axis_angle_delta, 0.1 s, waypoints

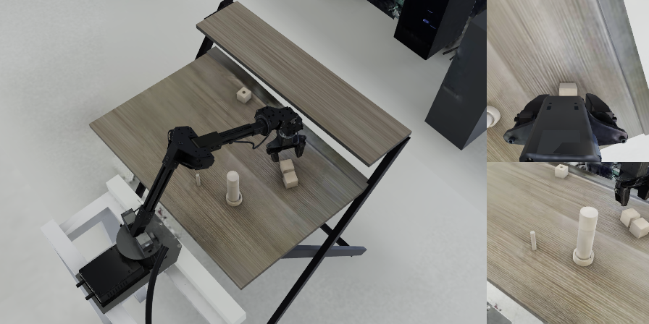R 419 -46 69, 3 -2 -100, 90 -44 3, 48. Camera -183 -590 1283, 35 41 -84, 76 -65 -1

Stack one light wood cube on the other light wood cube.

position: -0.1 -0.5 -1.0; rotation: 0.14 0.99 0.04 1.0
